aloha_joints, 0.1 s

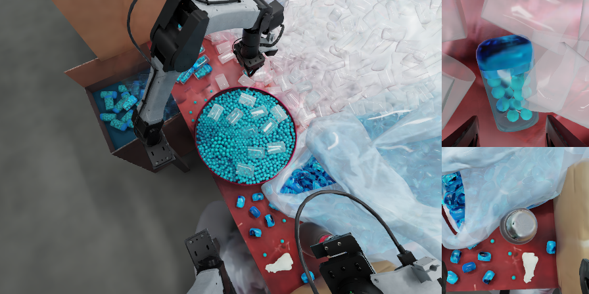R joints -13 77 99 -84 -5 -11, 275 -274 307, 48 -1 -88, 0 -100 1, 98. L joints 12 127 101 -64 3 10, 417 310 33, 1 -5 -100, 3 -100 5, 51. Camera 118 -70 723, 11 22 -97, 89 -45 0
[0.203, 2.214, 1.765, -1.124, 0.045, 0.175, 0.52, -0.220, 1.342, 1.722, -1.463, -0.093, -0.195, 1.00]

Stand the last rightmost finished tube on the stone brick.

[0.204, 2.247, 1.758, -1.112, 0.045, 0.176, 0.52, -0.220, 1.342, 1.722, -1.463, -0.093, -0.195, 1.00]
